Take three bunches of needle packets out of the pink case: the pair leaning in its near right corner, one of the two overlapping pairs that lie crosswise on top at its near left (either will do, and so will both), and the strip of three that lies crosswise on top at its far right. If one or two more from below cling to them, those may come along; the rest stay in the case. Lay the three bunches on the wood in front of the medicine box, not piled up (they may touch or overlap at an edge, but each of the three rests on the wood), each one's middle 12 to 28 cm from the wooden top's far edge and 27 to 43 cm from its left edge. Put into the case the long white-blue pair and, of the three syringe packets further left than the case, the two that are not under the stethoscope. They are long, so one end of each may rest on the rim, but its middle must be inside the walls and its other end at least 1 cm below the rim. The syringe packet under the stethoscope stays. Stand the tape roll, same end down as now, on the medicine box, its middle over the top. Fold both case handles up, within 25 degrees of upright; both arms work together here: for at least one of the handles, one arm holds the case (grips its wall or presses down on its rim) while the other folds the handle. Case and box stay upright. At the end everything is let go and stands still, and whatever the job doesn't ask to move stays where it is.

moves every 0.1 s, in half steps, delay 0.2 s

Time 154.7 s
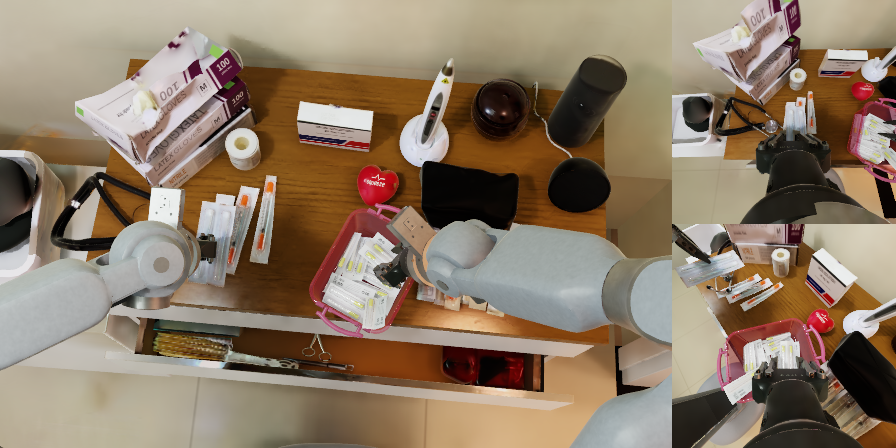C571 R519818340472592526569500573041e589680288 L446802344504593537599500490017e368705271

R500512498
R500512500
R500512500
R500510500
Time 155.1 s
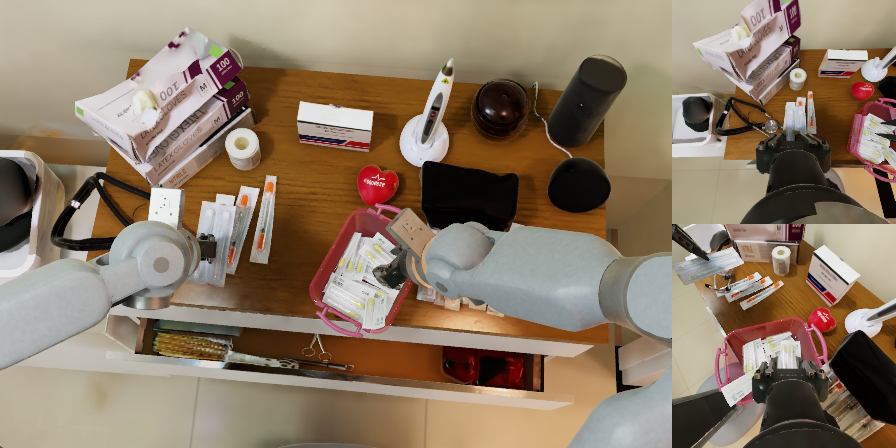C571 R519820340471592527569500573041e589681290 L446802344504593537599500490017e368705271

R500508500500500500460
R500504500500500500460
R500502498500500500468
R500502498500500500468
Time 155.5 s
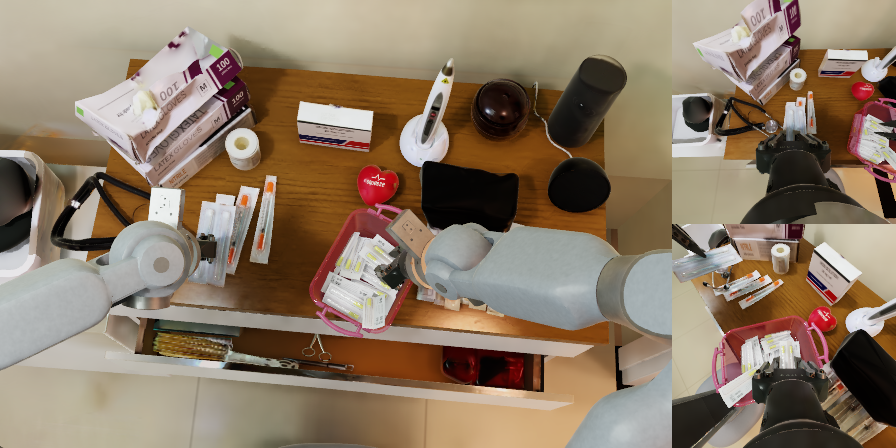C571 R519822340472592527569500573032e589682290 L446802344504593537599500490017e368705271

R500502498500498500470
R498502496500498500476
R498502496500500502476
R498502498500500500476
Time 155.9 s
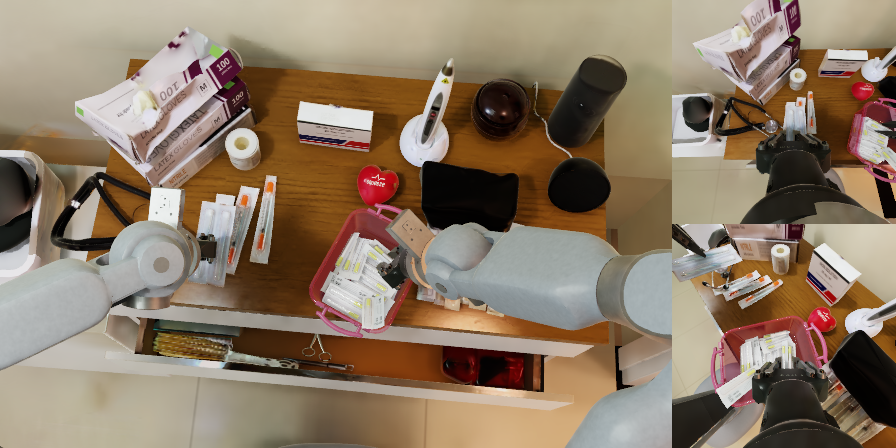C571 R519822341472592527568500573024e589682290 L446802344504593537599500490017e368705271

R500500500
hold
R500498500
hold
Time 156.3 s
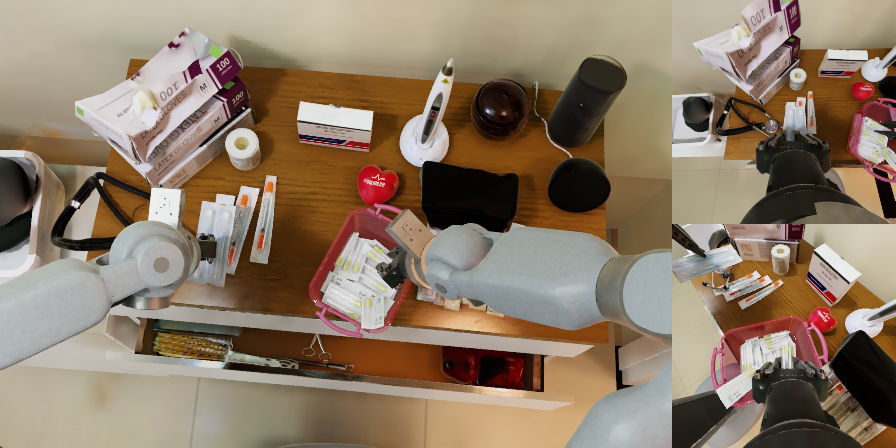C571 R519822341472592527568500573024e589682290 L446802344504593537599500490017e368705271

R500480500
R500464500
R494430503
R490406499
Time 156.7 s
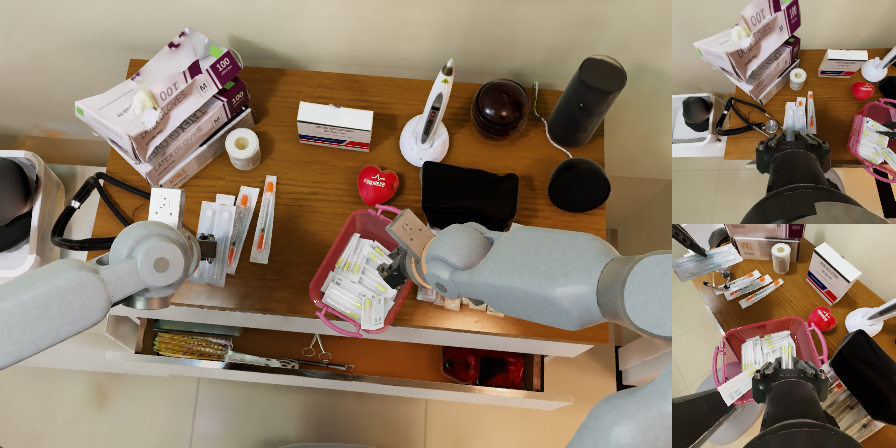C571 R519820340472592526568500573024e589680289 L446802344504593537599500490017e368705271

R486390501
R486390499
R490430503
R495474506e490480483
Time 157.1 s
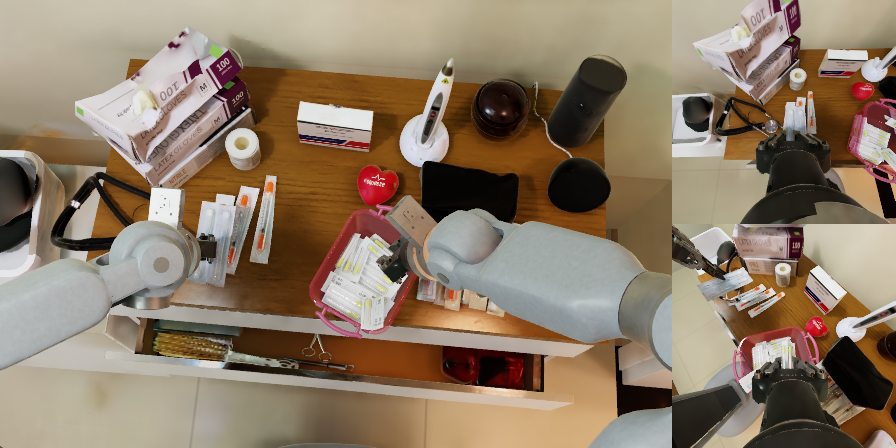C571 R518803338472593526569500573024e590671280 L446802344504593537599500490016e368705271

Re490490495
R500496502
R500496502
R500496502
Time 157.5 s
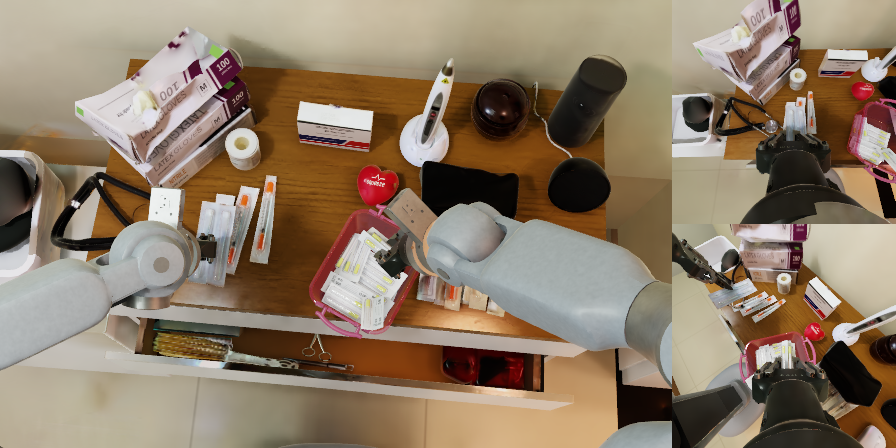C571 R517797338472592527568500573024e590667275 L446802344504593537599500490016e368705271

R500496502
hold
hold
hold
hold
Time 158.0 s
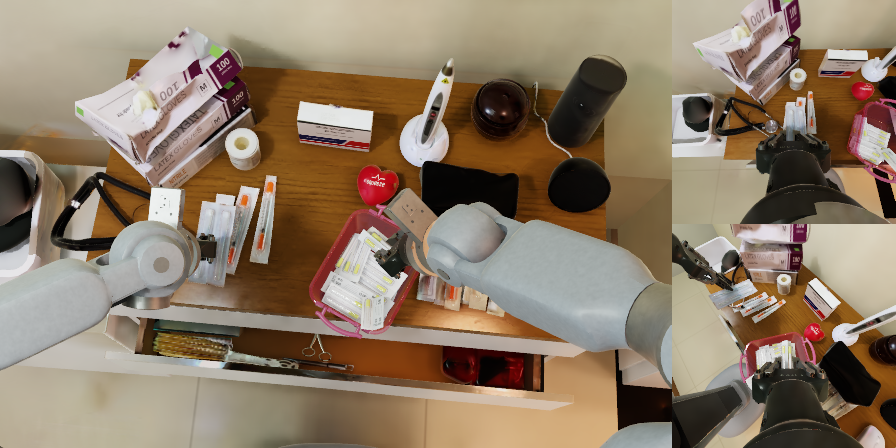C571 R517797339472592527568500573024e590667275 L446802344504593537599500490016e368705271

R497500508502502502490e500504504
R486502527506504501490e497512516
R472504551510508503490e495524535
R454504572512514505490e488536549
R445506585514518505490e485548561
R438506592517522507490e484558568
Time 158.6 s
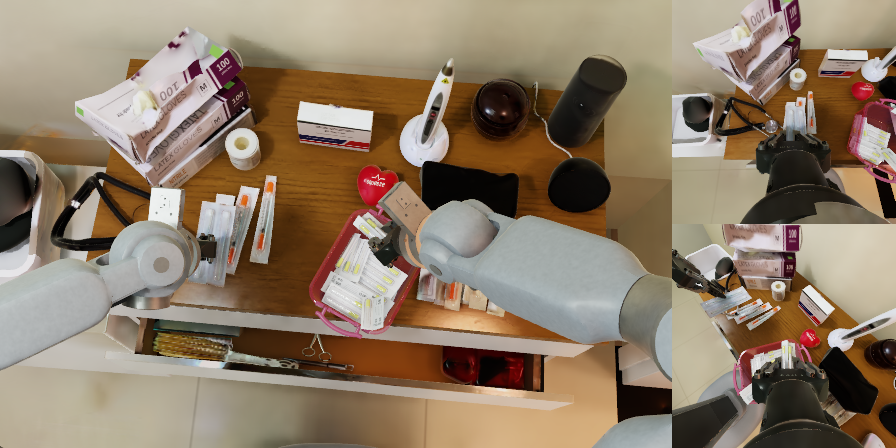C571 R514797346472590534572496569024e589671279 L446802344504593537599500490016e368705271

R437510590513528509490e482568570
R443516583509532511490e480578570
R450520575507536509490e480584566
R461528558501540508490e477590562
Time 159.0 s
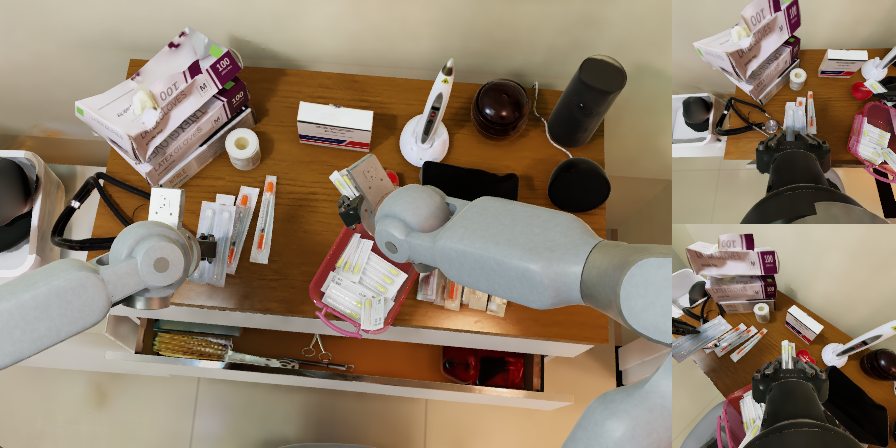C571 R503799365476584548584493553024e586683292 L446802344504593537599500490016e368705271

R467534539495540508490e479590554
R480538524491540507490e480586544
R489540511488536505490e483578536
R492538501488528505490e486566525
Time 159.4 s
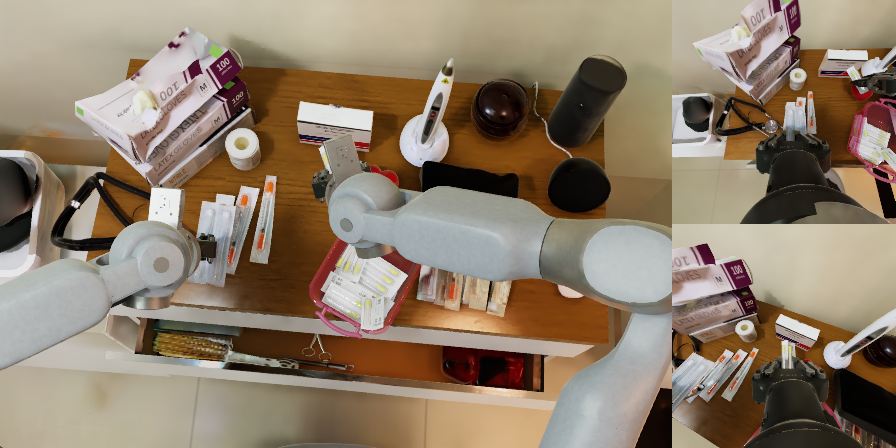C571 R498804376489583554597497526024e582700304 L446802344504593537599500490016e368705271

R496530494490522503490e489552517
R496518494494514501490e491532511
R492508497496504502490e494514504
R494502501
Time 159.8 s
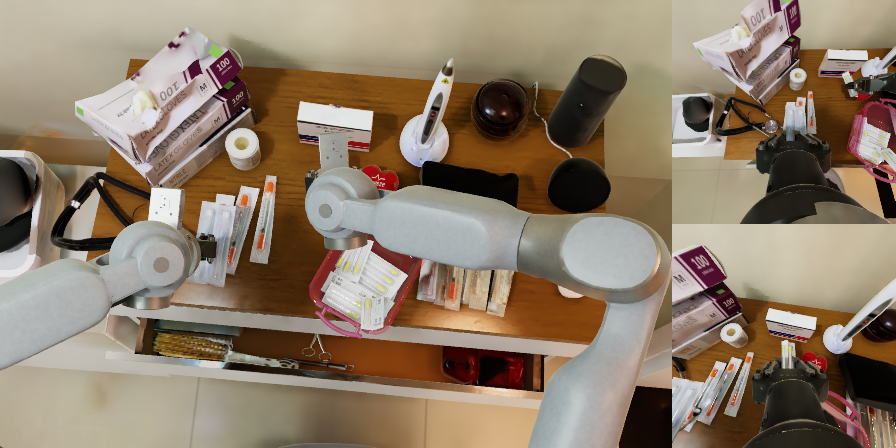C571 R498811376498587549600499506024e579711309 L446802344504593537599500490016e368705271

hold
hold
hold
hold
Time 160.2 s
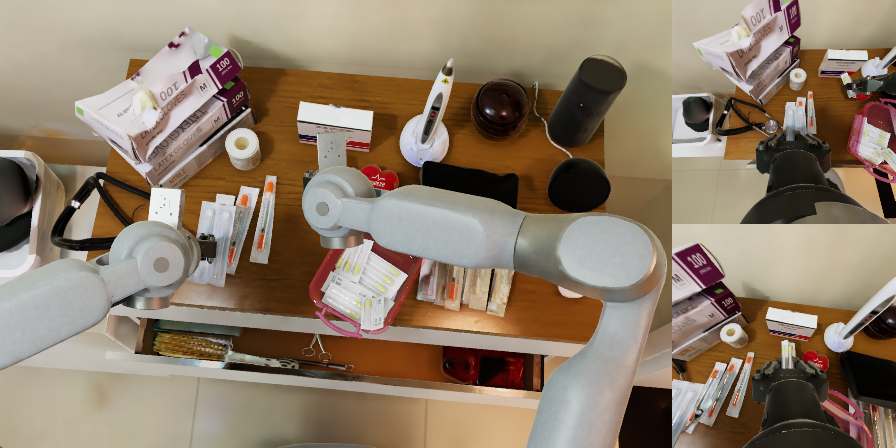C571 R498812376498587549600500505024e579713309 L446802344504593537599500490016e368705271

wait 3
R500526500
R500550500
R504554496e505560508
R502542496e508560505
R500522496
R502504502
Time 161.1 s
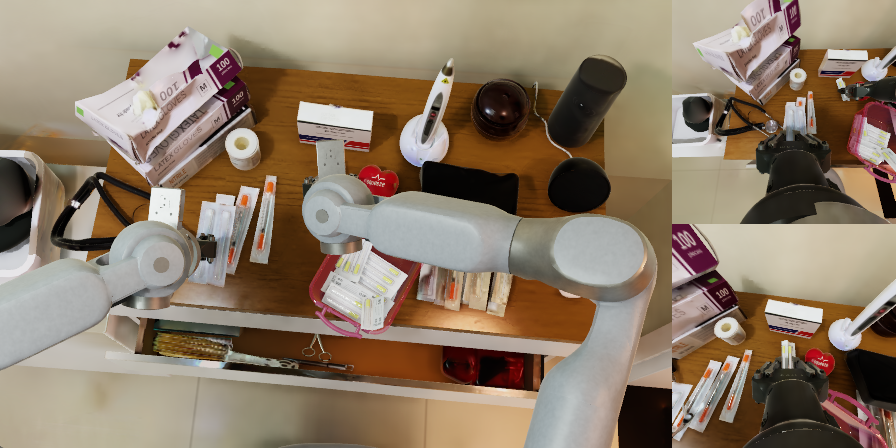C571 R497820376497587549600500506024e579719310 L446802344504593537599500490016e368705271

R502496504502502500526
R502498504502502500526
R502498502500500498522
R502500500500500498506
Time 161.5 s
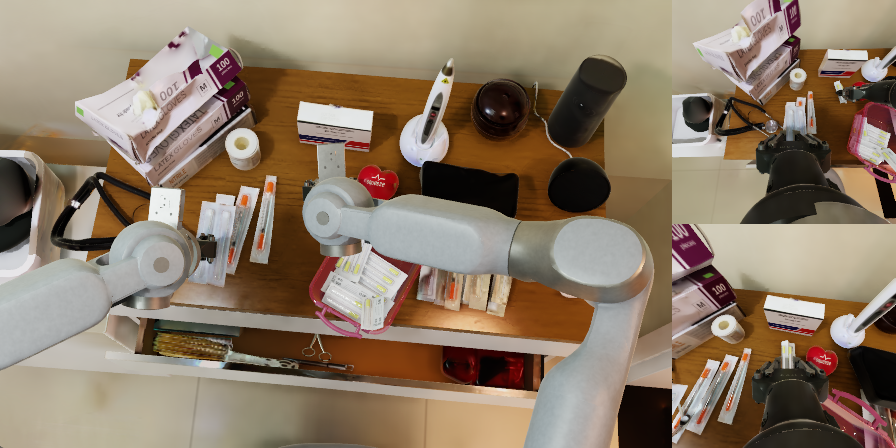C571 R497821376497587548600501505035e579723310 L446802344504593537599500490016e368705271

hold
hold
hold
R500452500
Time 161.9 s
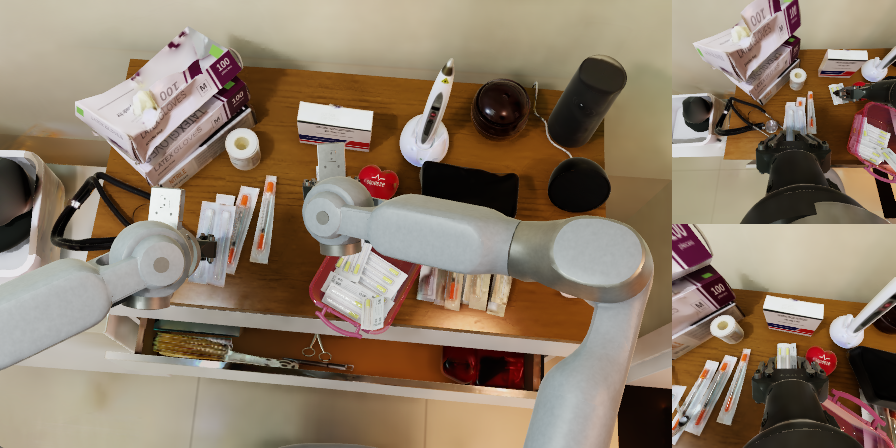C571 R497821376498588548600500505049e579722310 L446802344504593537599500490016e368705271

R500404500
R497372506502500502473e525466486
R498376504502500502473e525476488
R496432500500500504482
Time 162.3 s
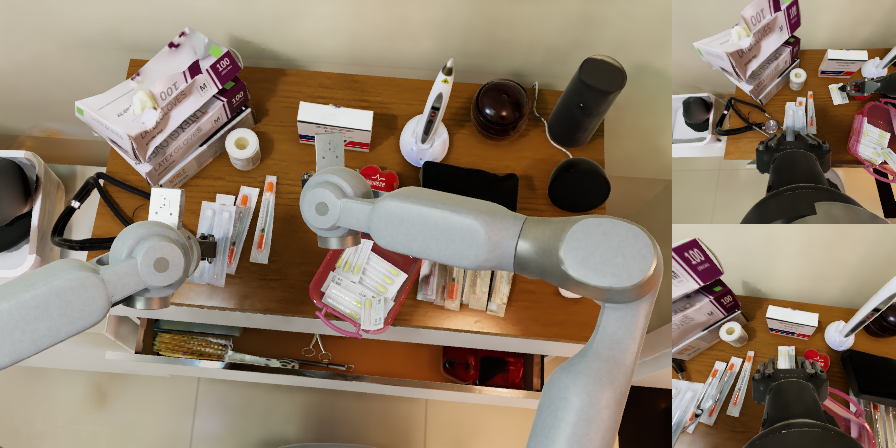C571 R498809376499588548600499505045e580718309 L446802344504593537599500490016e368705271

R496476502502500502495
R504504498
R504504498
R502504498
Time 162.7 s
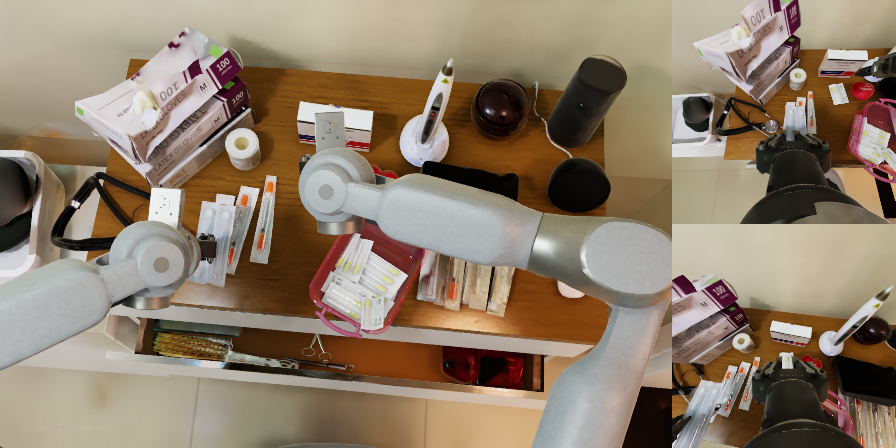C571 R497797376497587549600500505022e583715308 L446802344504593537599500490016e368705271

R502504500
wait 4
R501502490e506502497
R503506466496500502500e516506495
R504512431492502505500e529514489
R507514399491502507500e541520484
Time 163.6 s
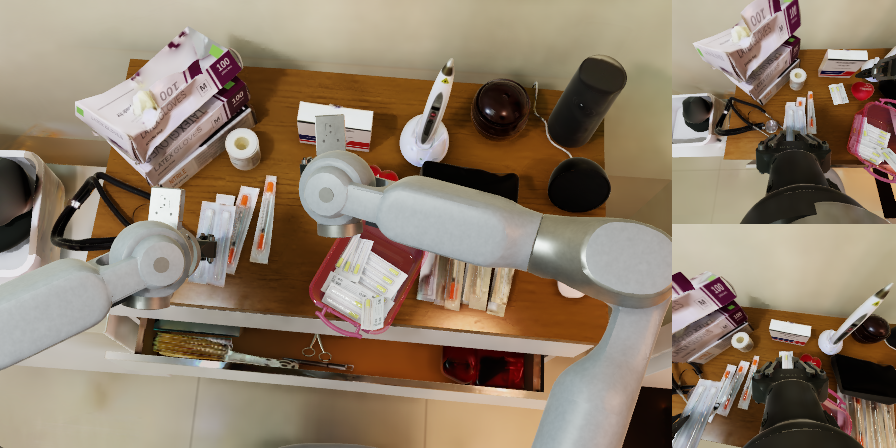C571 R498798374498588548600500504022e584716308 L446802344504593537599500490016e368705271

R509516373489502507500e548524480
R516514356487502507500e552526475
R521510348487502507500e556528473
R531506347488502505500e554526469
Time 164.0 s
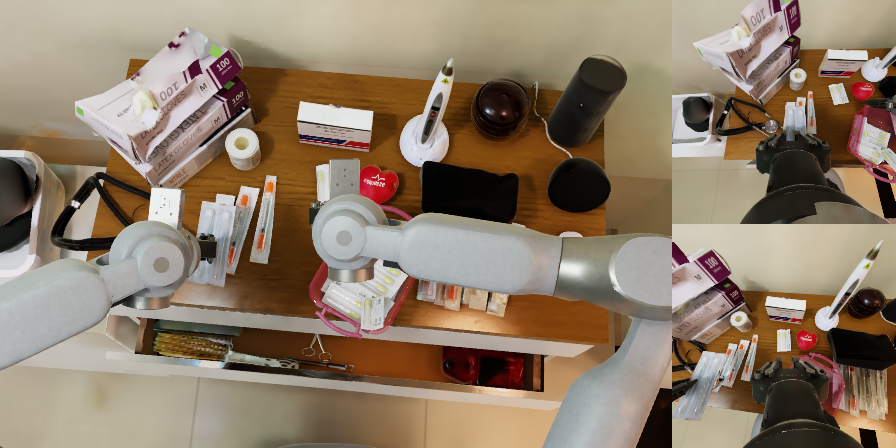C571 R501801353496591542600504500022e592720304 L446802344504593537599500490016e368705271

R534504355488502503500e548524470
R531502375490500503500e540520473
R526500403492500503500e532516477
R517498440e519510486
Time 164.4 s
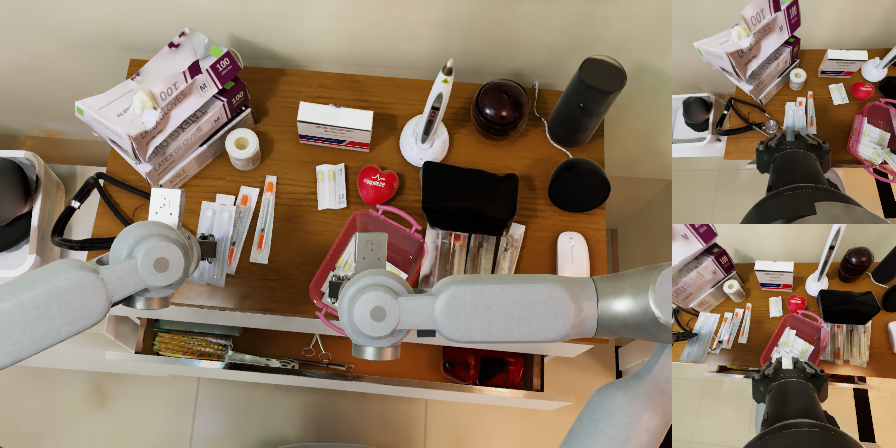C571 R508803324495594534600507497022e602725299 L446802344504593537599500490016e368705271

R504496478e508504495
R500498496
hold
hold
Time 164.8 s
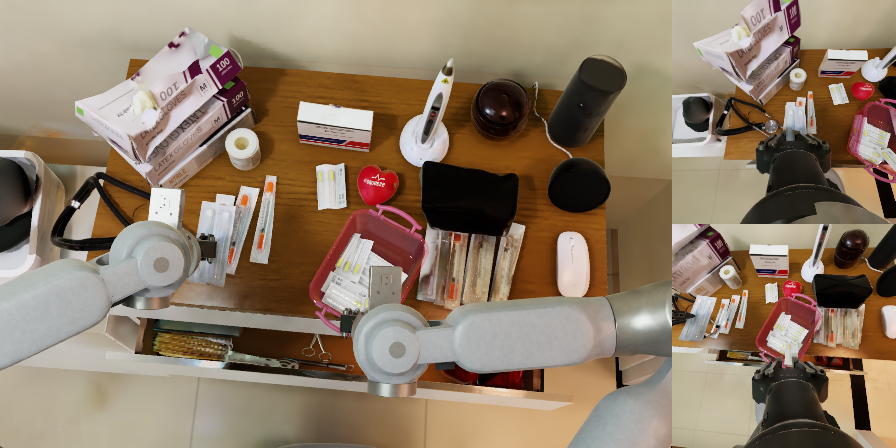C571 R511803314494595531600507496022e606727297 L446802344504593537599500490016e368705271

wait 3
R499524512496504496500
R502552524491510493500
R504554520494508495500e473482518
R501540510e485468509
R504516506
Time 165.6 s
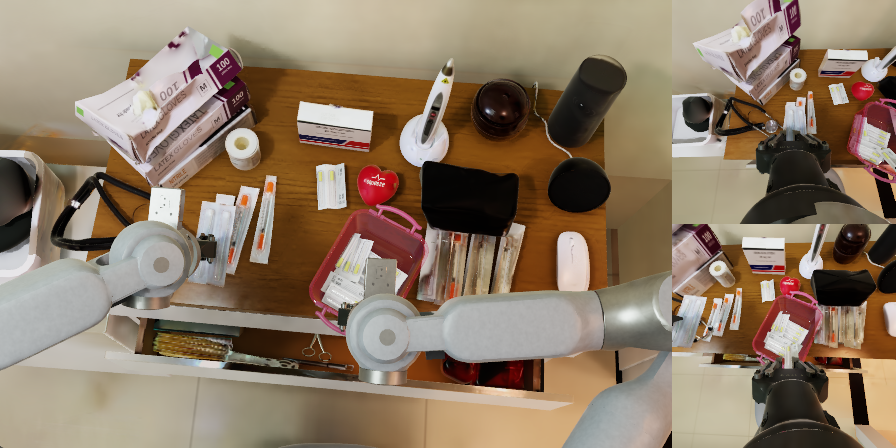C571 R511809316497596528600505492022e604728298 L446802344504593537599500490016e368705271

R502506502
R500502502500500498478
R500500502500500498478
R500500502500500500485
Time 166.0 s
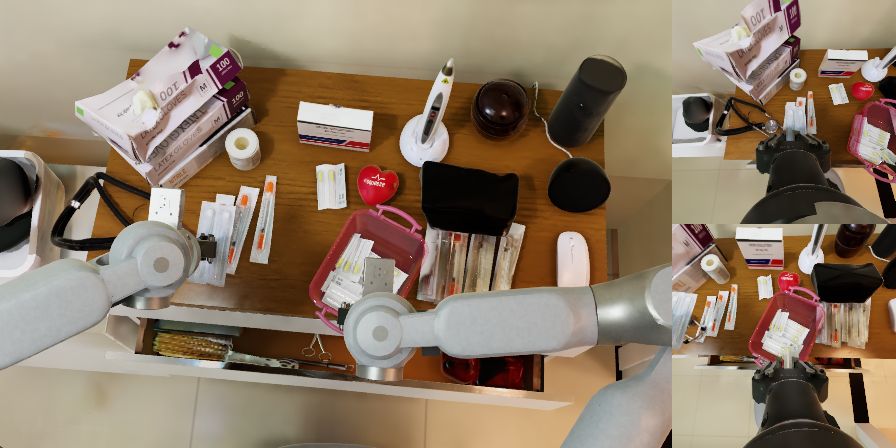C571 R511813317498596528600504492018e602725299 L446802344504593537599500490016e368705271

R502500502500500500485
R502500500500500500486
R501470506506498503490
R499440514511498507490
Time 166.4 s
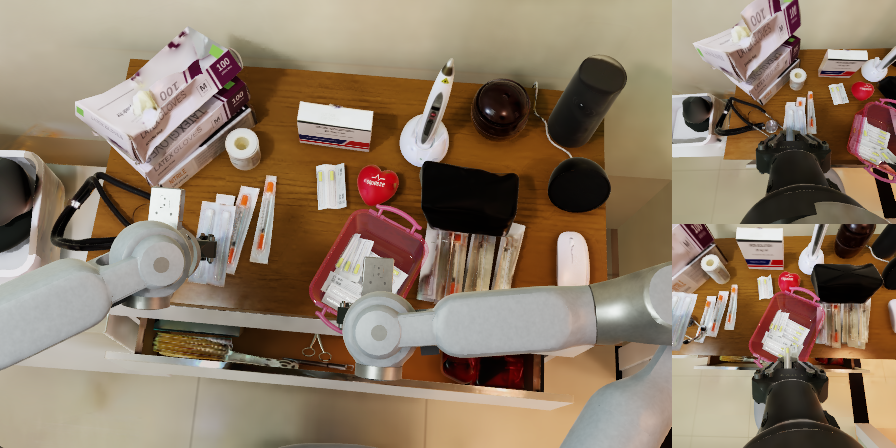C571 R511813317499596528600504492015e602724299 L446802344504593537599500490016e368705271

R497422516513498509490
R499422516513498509490
R499454510508498505490
R500484504
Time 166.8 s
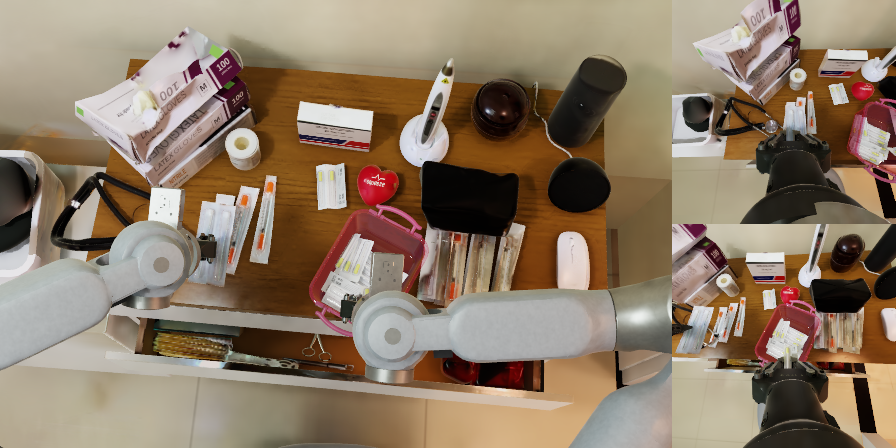C571 R511801319494594534599509493015e606720296 L446802344504593537599500490016e368705271

hold
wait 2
R491498513502498502490e498502502
R466498553511494507490e489504509
R437500604519490512490e476506520
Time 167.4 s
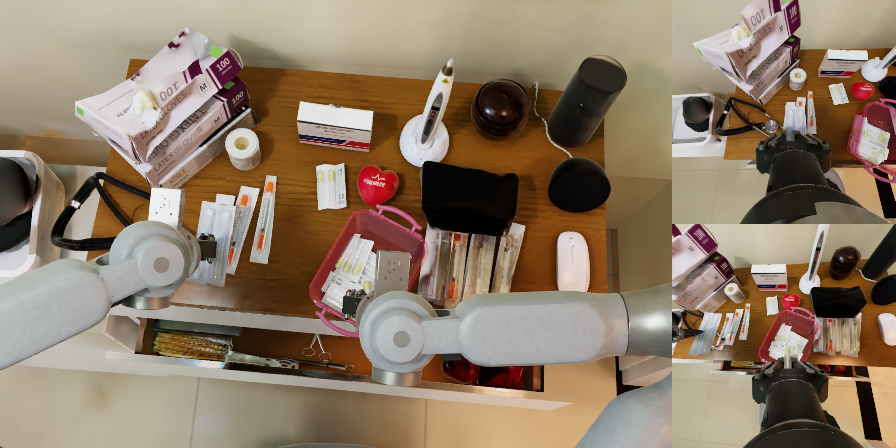C571 R511798321492593536599511494015e607719295 L446802344504593537599500490016e368705271

R420506639523484514490e462510529
R412512664527478512490e455514536
R414520672531474507490e445518539
R422532665530470501490e441520539
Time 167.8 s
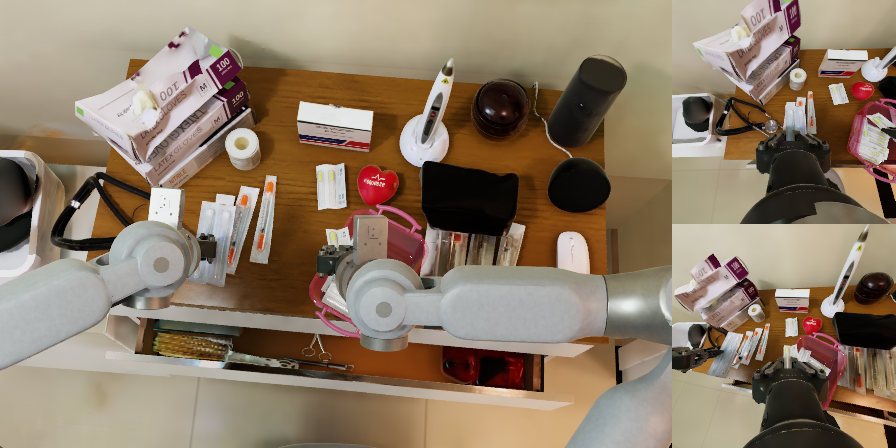C571 R496796344479584550598520508015e602720299 L446802344504593537599500490016e368705271

R436546648526468494490e439522537
R453556627521468486490e439522533
R469562603517470483490e444520527
R483560578511474483490e452518522
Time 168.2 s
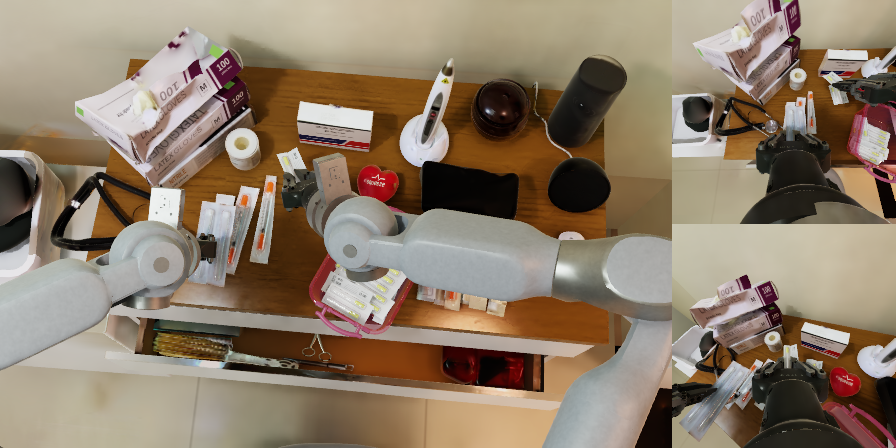C571 R479802376465572560592514537015e591723306 L446802344504593537599500490016e368705271

R495552555507480485490e463514515
R501534532503490490490e477508508
R501518512e490504505
R498506500
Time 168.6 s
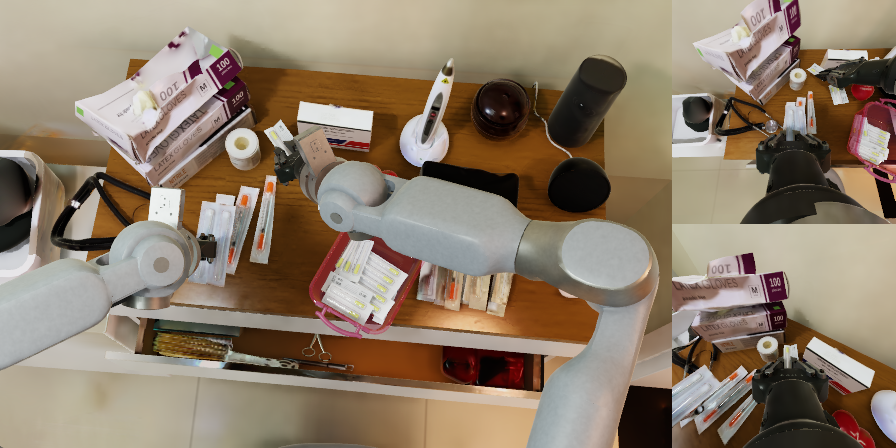C571 R475812390462571559584501554015e582726310 L446802344504593537599500490016e368705271

R498504498
R498504498
R498504498
R498504498
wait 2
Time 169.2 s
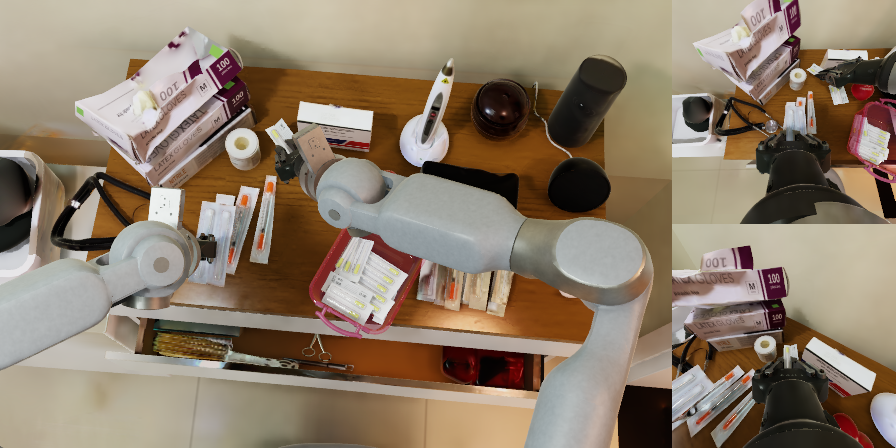C571 R475813391462572558584500554015e581727310 L446802344504593537599500490016e368705271

hold
R500524500
R500546500500498500490
R502550498
R502536500
R500516502e492494503
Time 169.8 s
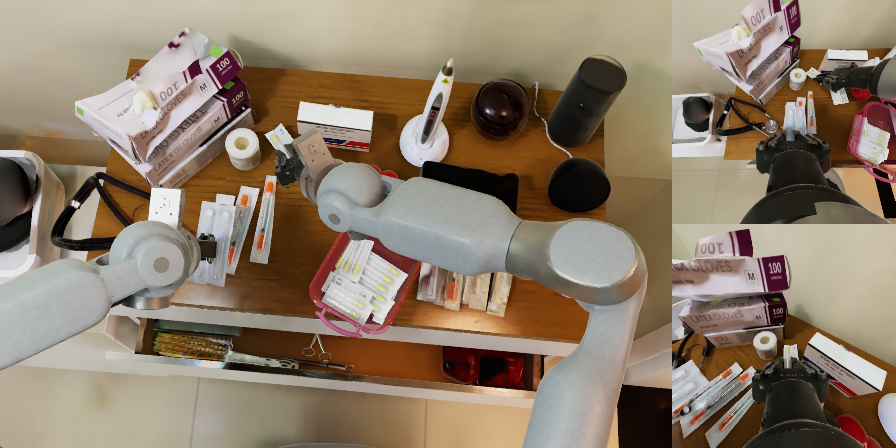C571 R475819391462572558584500555015e580729311 L446802344504593537599500490016e368705271

R500504500e494488503
R502496504502500500514
R500496502502500500511
R500498500500500500509
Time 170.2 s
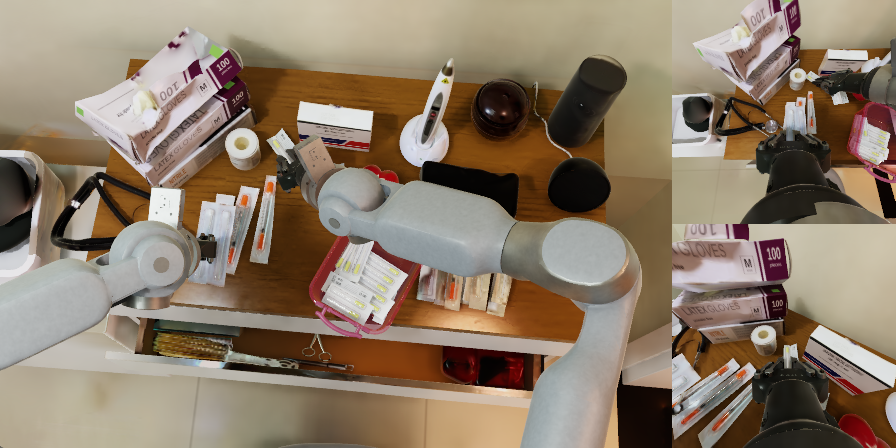C571 R475822391462572558584500555015e579730311 L446802344504593537599500490016e368705271

hold
hold
hold
hold
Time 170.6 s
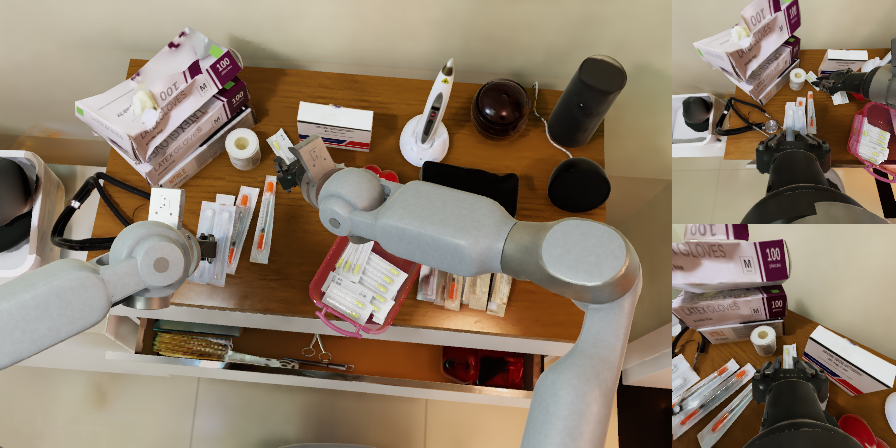C571 R475822391462572558584500555025e579729311 L446802344504593537599500490016e368705271

R500460500
R500424500
R499398506
R498400504
R498440502
R498478504
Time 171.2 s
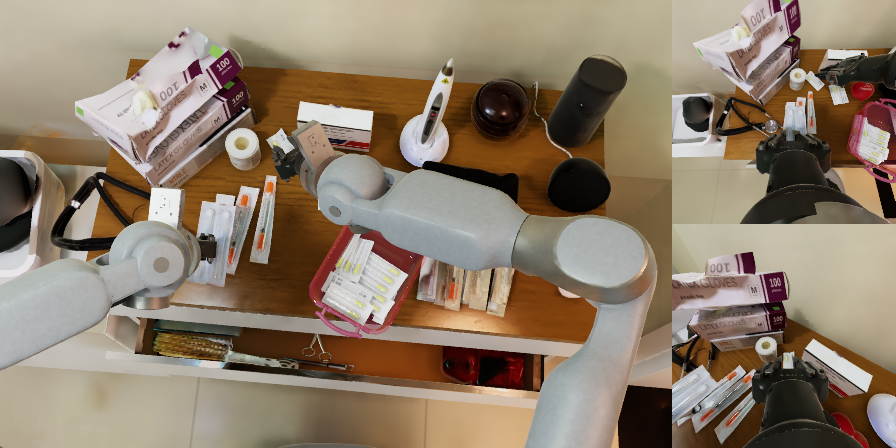C571 R476808391462573557584500555025e581723310 L446802344504593537599500490016e368705271

R502504498
R504504498
R504504500
R504504500
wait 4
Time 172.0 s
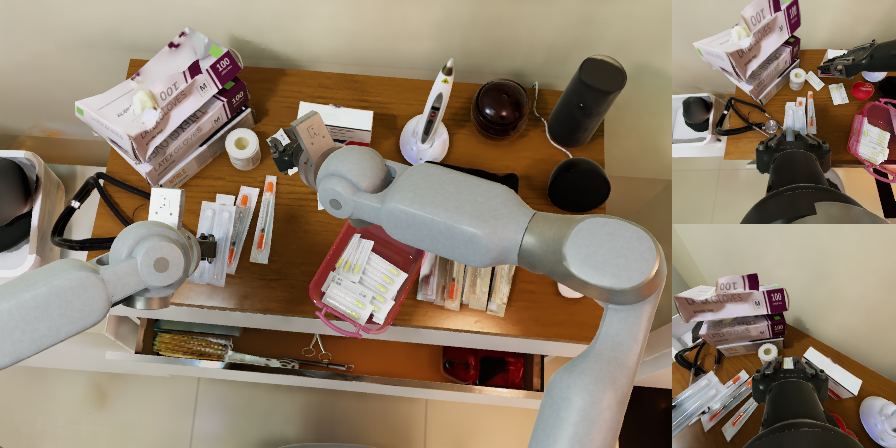C571 R475803391462572558584500555025e582719309 L446802344504593537599500490016e368705271

R501498488502496498500e504488498
R506492453501484492500e513454487
R518484408499468484500e524412472
R547486368494460478500e532378451
R582500332488460473500e536362431
R614512310482466471500e537362413
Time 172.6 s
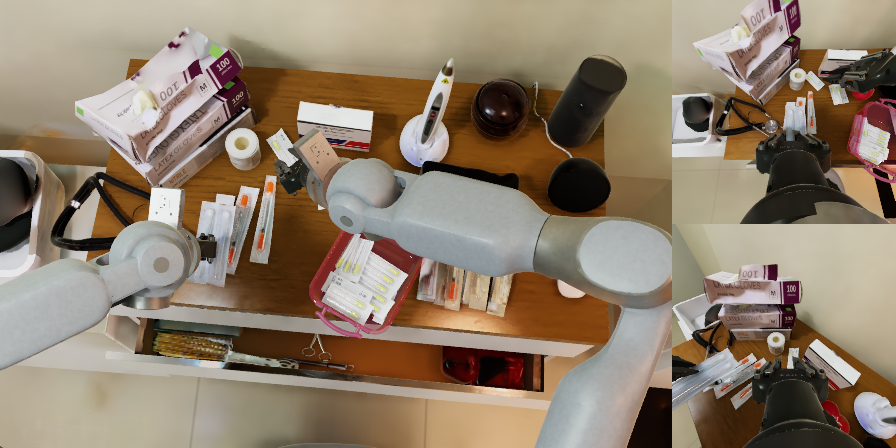C571 R478802377459576551574495567025e585708305 L446802344504593537599500490016e368705271

R626514303476472474500e534374403
R619512313474480478500e530398403
R593506347479488486500e523426418
R556502401485494493500e513456445
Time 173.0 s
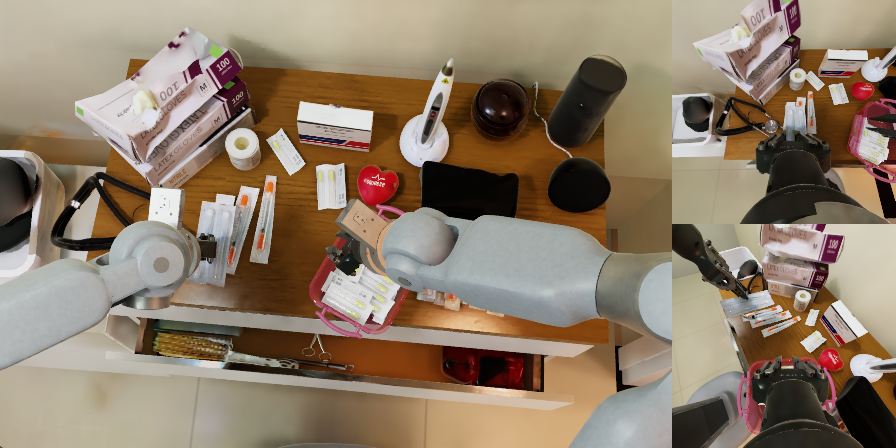C571 R500805339464589529555495583025e592683289 L446802344504593537599500490016e368705271

R523498460494498497500e504482478
R505498494
hold
hold
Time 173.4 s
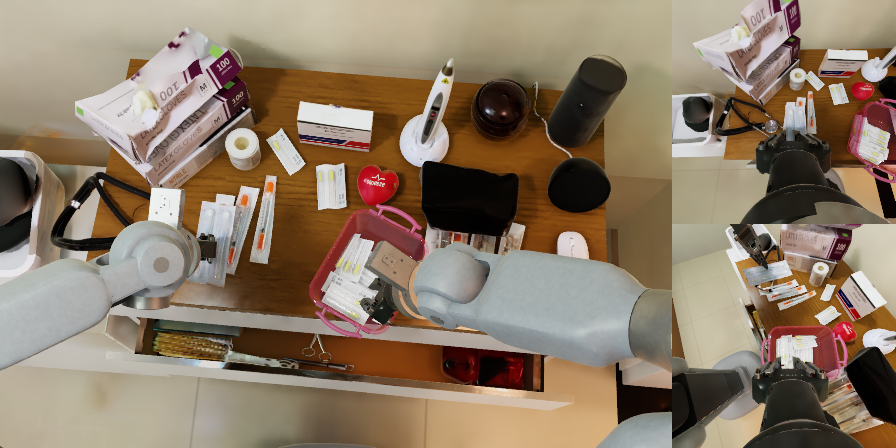C571 R511806322468593519552500586025e594674280 L446802344504593537599500490016e368705271

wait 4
R489526507
R477554512
R480550506
R484540503e469514533
R485540507502500502500e469516533
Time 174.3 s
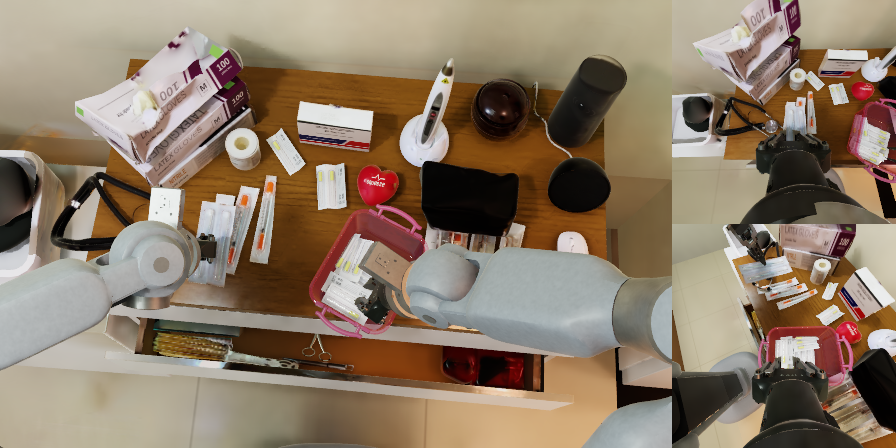C571 R508812323468593519552500585025e591677285 L446802344504593537599500490016e368705271

R492542503
R498536500
R498518500
R500508498
